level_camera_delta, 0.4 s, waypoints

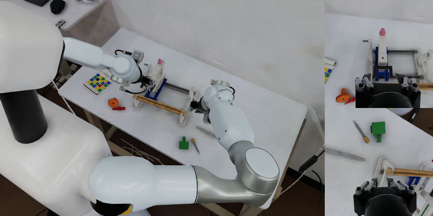R 119 1051 672, -23 90 38, -95 -29 13, 27. L -95 994 788, 19 88 44, 92 1 -40, 71. Camera 1183, -2 84 55, 100 2 0

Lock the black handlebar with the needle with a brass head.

R512539422480454470501 L500500500500500500501
